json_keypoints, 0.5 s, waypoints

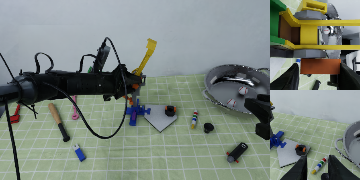R 234 -218 277, 87 27 -42, 30 -96 0, 20. L 395 38 196, 39 -82 -42, -5 -47 88, 41. Camera 13 14 547, 71 4 -70, 0 -100 -7
{"right": {"points": [130.1, -250.0, 327.7, 228.1, -198.5, 277.4, 240.0, -236.7, 277.3]}, "left": {"points": [347.7, 135.8, 246.8, 393.3, 23.3, 223.1, 396.1, 52.0, 169.8]}}

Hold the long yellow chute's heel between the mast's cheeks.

{"right": {"points": [130.3, -249.9, 328.2, 228.1, -198.2, 277.3, 240.0, -237.0, 277.1]}, "left": {"points": [348.6, 136.1, 248.3, 392.5, 18.9, 232.2, 396.6, 56.0, 163.4]}}
